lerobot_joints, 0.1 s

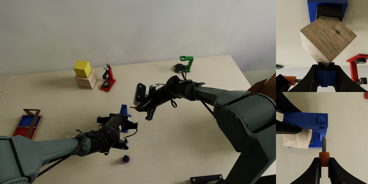R joints 18 112 -62 51 39 -96, 345 -74 105, 14 56 -82, 97 -24 0, 14. L joints -56 110 -52 86 27 62, 313 9 96, 67 -19 -71, 27 96 0, 21. Camera 4 -34 723, 57 -5 -82, -9 -100 0
{"right_j1.pos": 18.5, "right_j2.pos": 111.7, "right_j3.pos": -62.3, "right_j4.pos": 50.5, "right_j5.pos": 38.7, "right_j6.pos": -96.0, "right_grip.pos": 14, "left_j1.pos": -56.0, "left_j2.pos": 109.6, "left_j3.pos": -52.4, "left_j4.pos": 86.1, "left_j5.pos": 26.6, "left_j6.pos": 61.6, "left_grip.pos": 21}

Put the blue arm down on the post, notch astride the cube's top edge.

{"right_j1.pos": 19.9, "right_j2.pos": 111.3, "right_j3.pos": -61.2, "right_j4.pos": 51.1, "right_j5.pos": 36.7, "right_j6.pos": -95.0, "right_grip.pos": 0, "left_j1.pos": -56.1, "left_j2.pos": 110.5, "left_j3.pos": -52.2, "left_j4.pos": 88.7, "left_j5.pos": 26.6, "left_j6.pos": 58.6, "left_grip.pos": 8}
